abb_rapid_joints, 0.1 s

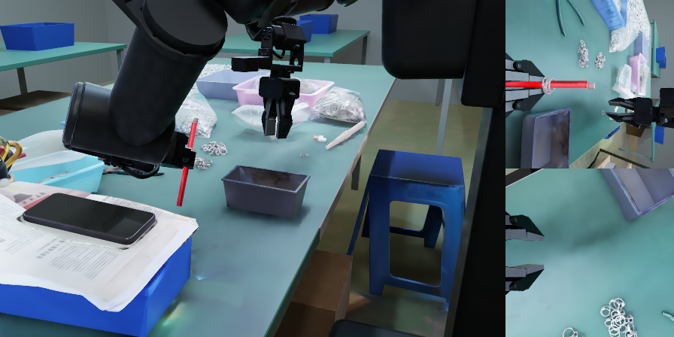R joints -54 -48 80 -118 -95 72 -35, 264 -123 86, 2 16 -99, 86 -51 -7, 33. L joints -49 61 -93 -83 40 -24 -42, 348 162 99, -1 -87 -50, -100 1 0, 10. Camera -43 894 389, 32 -88 -35, -94 -34 0
T_ROB_R: MoveAbsJ [-53.9,-47.8,79.8,-118.4,-95.3,72.0,-34.7], vmax, fine, tool0;
T_ROB_R: g_MoveTo 32.6;
T_ROB_L: MoveAbsJ [-49.2,61.5,-93.4,-83.4,40.3,-24.4,-42.4], vmax, fine, tool0;
T_ROB_L: g_MoveTo 9.7;

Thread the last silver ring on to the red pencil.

T_ROB_R: MoveAbsJ [-50.5,-53.6,82.8,-120.2,-89.8,71.6,-34.0], vmax, fine, tool0;
T_ROB_R: g_MoveTo 42.1;
T_ROB_L: g_MoveTo 0.0;
